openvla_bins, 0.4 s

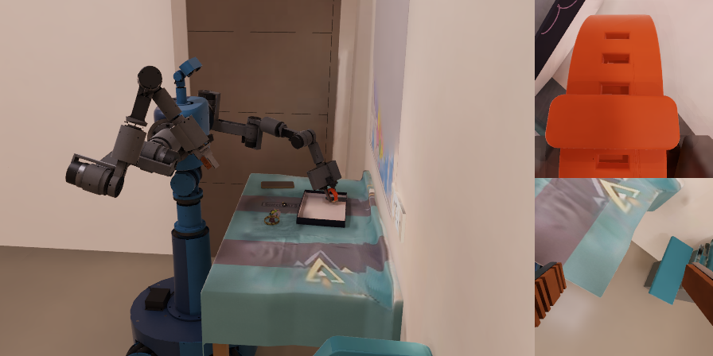R -166 -41 1383, 56 79 23, 39 -2 -92, 68. L 286 86 2065, 36 92 15, -85 39 -36, 24. Camera 818, 0 -94 -34

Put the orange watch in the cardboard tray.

128 128 128 128 128 128 255 128 128 129 128 128 128 172
